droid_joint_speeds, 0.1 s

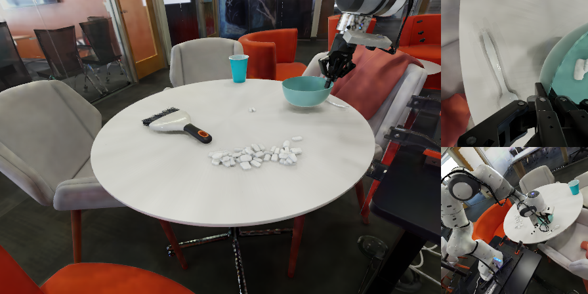R joints -44 33 16 -134 12 168 -3, 467 -207 79, 12 16 -98, 64 74 20, 4. Camera 184 625 371, 60 -58 -55, -73 -68 -7

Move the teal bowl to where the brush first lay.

[-0.01, 0.06, 0.00, 0.01, 0.00, 0.05, -0.02, 1.00]
